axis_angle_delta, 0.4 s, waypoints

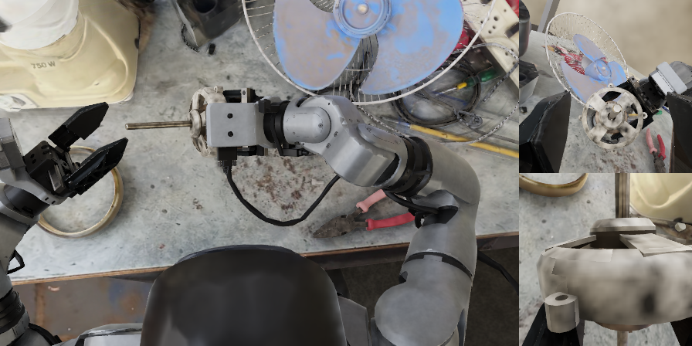R 275 46 122, 27 75 -60, 94 -6 34, 50. L 251 160 206, 57 -81 13, -75 -46 48, 69. Camera 96 0 657, 19 -2 -98, -8 -100 0

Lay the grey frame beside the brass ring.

right position: 0.0 0.0 0.0; rotation: 0.40 0.60 0.69 0.1; gripper: 3.0
left position: 1.1 -8.7 -6.5; rotation: -0.81 0.57 0.15 4.6; gripper: 5.2
